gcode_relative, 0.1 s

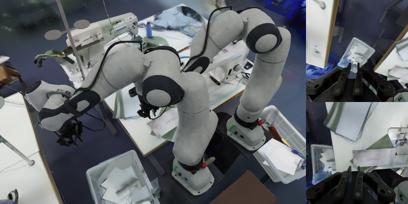R 288 218 146, -7 -11 -99, -1 -99 11, 26. L 342 604 191, -24 -10 -97, 40 -92 0, 25. Camera -240 572 1121, 49 -34 -80, -57 -82 -1

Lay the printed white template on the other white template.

T1 G91 G1 X0.0 Y0.4 Z-0.1 A0.0 B0.2 C0.1 S26.5
T2 G91 G1 X0.0 Y0.0 Z0.0 A0.0 B0.0 C0.0 S25.9
